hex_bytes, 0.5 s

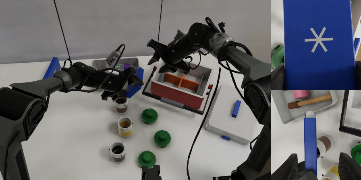R 73 701 613, -51 83 23, 79 55 -26, 41. L -8 765 565, 72 64 26, 63 -76 15, 66. Camera 919, 0 81 59, 100 0 0

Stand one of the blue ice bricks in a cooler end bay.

8008008008008008009797F182583A7D07DE811BE3
